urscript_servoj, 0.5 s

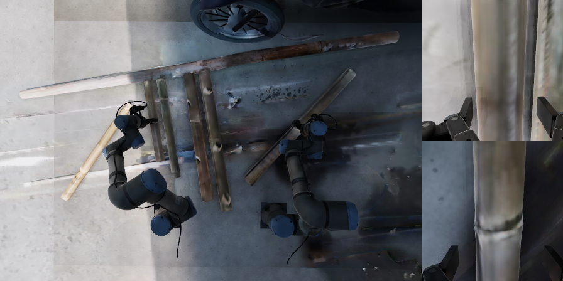R joints -92 -113 -113 -43 90 41, 530 -483 109, 0 0 -100, -69 -73 0, 87. L joints -58 -123 -107 -47 72 23, 575 436 56, 5 -34 -94, 15 -93 34, 70. Camera 480 58 1801, -1 0 -100, 1 -100 0
servoj([-1.6057, -1.9751, -1.9786, -0.7559, 1.5679, 0.7073]) # right
rq_move(2) # right
servoj([-1.0108, -2.1532, -1.8745, -0.8259, 1.2536, 0.4051]) # left
rq_move(51) # left

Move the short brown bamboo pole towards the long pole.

servoj([-1.6057, -2.1199, -2.0154, -0.5742, 1.5675, 0.7201]) # right
rq_move(0) # right
servoj([-0.8797, -2.0119, -1.7849, -1.1084, 1.3208, 0.6453]) # left
rq_move(34) # left
